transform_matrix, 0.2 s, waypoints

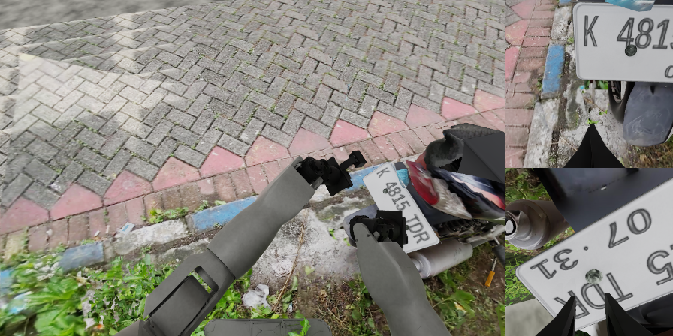R 404 -385 669, 21 -77 -60, 91 -7 41, 24. L 559 -246 697, 24 -76 -61, -96 -28 -2, 0. Base. Camera 162 61 1390, 54 0 -84, 0 -100 0
right matrix: 0.352 0.912 0.212 0.404 0.637 -0.068 -0.768 -0.385 -0.686 0.405 -0.604 0.669; gripper: 0.024
left matrix: 0.161 -0.958 0.235 0.559 -0.587 -0.285 -0.758 -0.246 0.793 -0.016 -0.608 0.697; gripper: 0.000
base: 0.000 0.000 0.000

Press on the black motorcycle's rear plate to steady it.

right matrix: 0.368 0.906 0.211 0.406 0.633 -0.078 -0.770 -0.395 -0.681 0.417 -0.602 0.668
left matrix: 0.142 -0.967 0.214 0.568 -0.589 -0.256 -0.767 -0.284 0.796 -0.017 -0.606 0.684
